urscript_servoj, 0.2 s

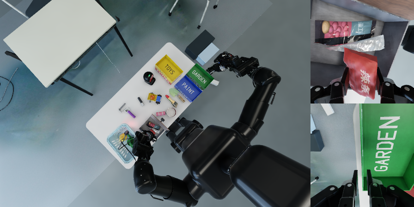R joints 78 -63 -52 58 -69 16 27, 326 -560 103, 34 0 -94, -1 100 0, 18. L joints -107 19 59 -88 -94 21 35, 285 212 113, -20 -10 -98, -93 -29 22, 44. Camera 385 66 1047, 7 -7 -100, -71 -71 0
servoj([1.3537, -1.1042, -0.9018, 1.0147, -1.2034, 0.2862, 0.4793]) # right
rq_move(202) # right
servoj([-1.8593, 0.3270, 1.0381, -1.5327, -1.6327, 0.3657, 0.6050]) # left
rq_move(127) # left

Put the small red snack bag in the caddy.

rq_move(200) # right
servoj([-1.8321, 0.3163, 1.0362, -1.5138, -1.6337, 0.3575, 0.5942]) # left
rq_move(136) # left
